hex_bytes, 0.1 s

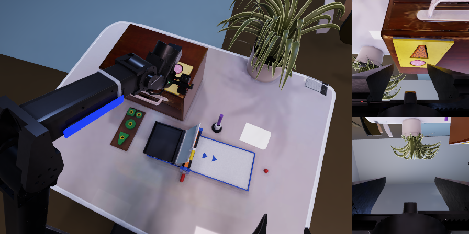R 236 495 -60, 29 18 94, -95 -4 30, 90. L -19 545 371, 29 78 55, -91 4 41, 66. Camera 803, -2 92 39, 100 2 0

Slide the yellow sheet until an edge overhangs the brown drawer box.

8008008008008008000007D482181A7F07D8810405
